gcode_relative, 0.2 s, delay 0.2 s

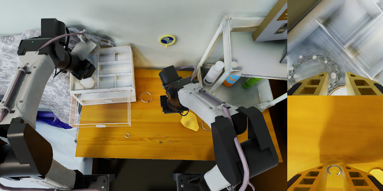R 292 -121 21, 6 -1 -100, 6 -100 1, 18. L 408 196 162, 31 -27 -91, -63 -78 2, 21. Camera 65 -4 776, 35 0 -94, -1 -100 0

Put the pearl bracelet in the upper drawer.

T1 G91 G1 X-0.3 Y0.1 Z5.6 A0.0 B0.0 C-0.3 S14.7
T2 G91 G1 X-0.2 Y0.7 Z0.7 A-0.1 B-0.1 C0.0 S20.2
